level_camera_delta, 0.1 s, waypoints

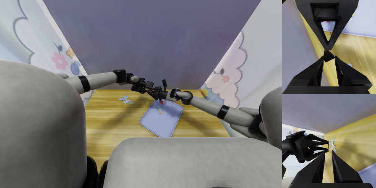R 53 449 448, -83 26 49, 39 90 19, 19. L 11 451 464, 40 90 20, -38 36 -85, 32. Base. Camera 560, 0 72 69, 100 1 0

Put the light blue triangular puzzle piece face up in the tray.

R489502508500500501495 L499501500500500502494 B500500500
